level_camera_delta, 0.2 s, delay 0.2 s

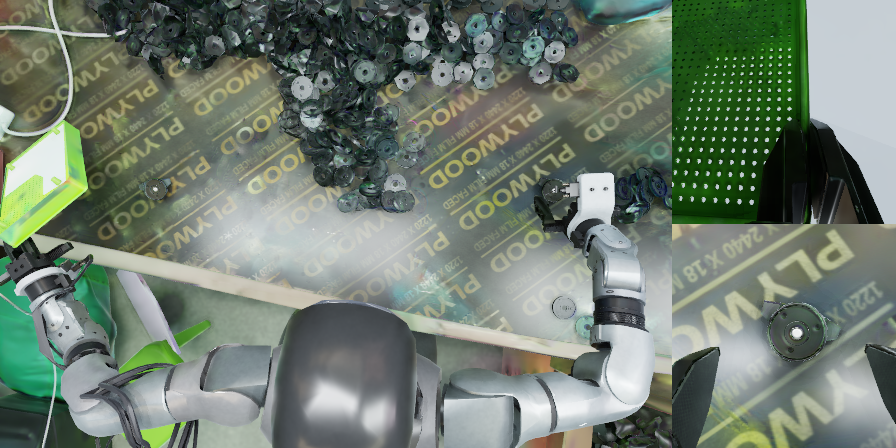R 367 796 124, -2 79 62, 100 1 2, 80. L -551 671 63, -59 4 80, -80 -7 -59, 3. Camera 851, -5 99 10, 100 5 0

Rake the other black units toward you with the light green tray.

R500500500500500500501 L499504497498499500497
